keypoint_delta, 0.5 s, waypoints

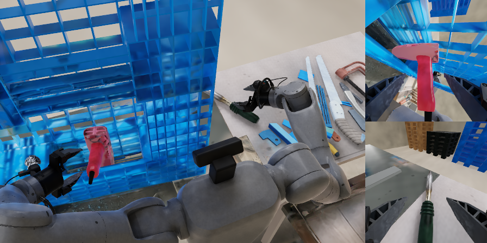R 223 1170 942, -67 56 48, 57 -2 82, 82. L -296 999 554, 57 41 71, 13 -90 42, 83. Camera 1276, 0 82 58, 100 0 0

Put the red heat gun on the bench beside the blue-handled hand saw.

R500500500503500504498500496 L539532555509496495521494488
